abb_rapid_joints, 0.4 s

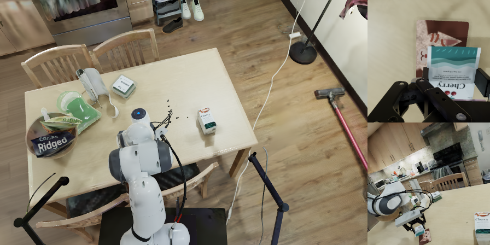R joints 8 32 1 -123 -3 155 -41, 553 92 50, -1 -1 -100, -78 63 0, 64. Camera -100 -114 1575, 45 0 -89, -1 -100 -1
MoveAbsJ [8.2,32.3,1.2,-123.1,-3.0,155.5,-40.5], vmax, fine, tool0;
g_MoveTo 63.8;

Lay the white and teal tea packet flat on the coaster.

MoveAbsJ [5.4,36.0,1.6,-122.2,-2.4,158.4,-42.8], vmax, fine, tool0;
g_MoveTo 23.8;
